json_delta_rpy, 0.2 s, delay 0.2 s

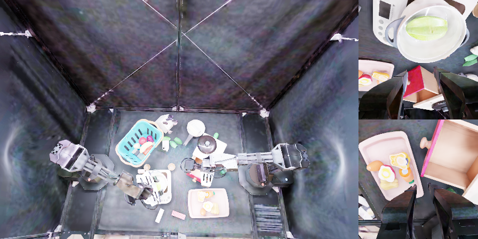R -40 -148 164, -12 5 -99, 98 -15 -13, 15. L -85 81 146, 24 -28 -93, 90 43 10, 38. Camera -228 -6 1225, 44 0 -90, 3 -100 2

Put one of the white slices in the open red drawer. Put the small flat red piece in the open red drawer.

{"right": {"position": {"x": -45.9, "y": 31.8, "z": -6.8}, "rotation": {"roll": -1.1, "pitch": -1.5, "yaw": -1.6}, "grip": 0.55}, "left": {"position": {"x": -3.5, "y": 38.9, "z": -11.0}, "rotation": {"roll": 3.1, "pitch": 1.9, "yaw": -8.2}, "grip": 0.52}}
